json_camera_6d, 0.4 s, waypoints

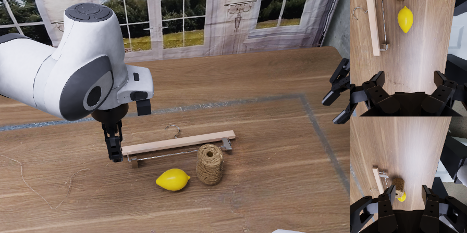R 345 -17 751, -37 64 67, 17 76 -63, 45. L -129 55 767, -1 64 77, 17 76 -63, 85. Camera 879, 0 -64 -77
{"right": {"position": [0.345, -0.017, 0.751], "rotation": [0.914, 0.120, 0.388, 0.168, 0.758, -0.630], "gripper": 0.045}, "left": {"position": [-0.129, 0.055, 0.767], "rotation": [0.986, -0.123, 0.113, 0.167, 0.757, -0.632], "gripper": 0.085}}

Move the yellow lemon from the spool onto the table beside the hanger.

{"done": true}
